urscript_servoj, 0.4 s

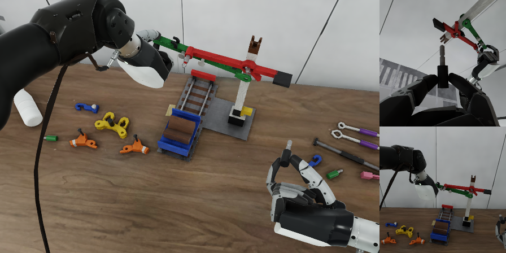R joints -11 -57 9 -26 -157 6 -54, 388 -195 251, 83 38 40, -2 75 -66, 14, tips -7 139 176, -5 173 171, -12 129 110, -34 125 105, -51 127 109. L joints -107 22 -131 43 119 1 55, 651 86 253, 98 -14 -13, -11 14 -98, 12, tips 50 142 167, 47 175 162, 41 132 105, 62 128 97, 78 128 96. Camera 170 -50 759, 46 6 -88, 12 -99 -1
servoj([-0.1931, -0.9924, 0.1568, -0.4520, -2.7383, 0.1090, -0.9368]) # right
rq_move(219) # right
set_thumb([-0.007, 0.139, 0.176]) # right
set_index([-0.005, 0.173, 0.171]) # right
set_middle([-0.012, 0.129, 0.110]) # right
set_ring([-0.034, 0.125, 0.105]) # right
set_little([-0.051, 0.127, 0.109]) # right
servoj([-1.8695, 0.3885, -2.2820, 0.7565, 2.0766, 0.0146, 0.9554]) # left
rq_move(224) # left
set_thumb([0.050, 0.142, 0.167]) # left
set_index([0.047, 0.175, 0.162]) # left
set_middle([0.041, 0.132, 0.105]) # left
set_ring([0.062, 0.128, 0.097]) # left
set_little([0.078, 0.128, 0.096]) # left

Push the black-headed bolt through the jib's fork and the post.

servoj([-0.7912, -1.2128, 0.8247, -0.3822, -2.7410, 0.0682, -0.7804]) # right
rq_move(255) # right
set_thumb([-0.007, 0.138, 0.176]) # right
servoj([-1.8452, 0.3982, -2.2674, 0.7614, 2.0627, 0.0321, 0.9479]) # left
rq_move(255) # left
set_index([0.047, 0.174, 0.162]) # left
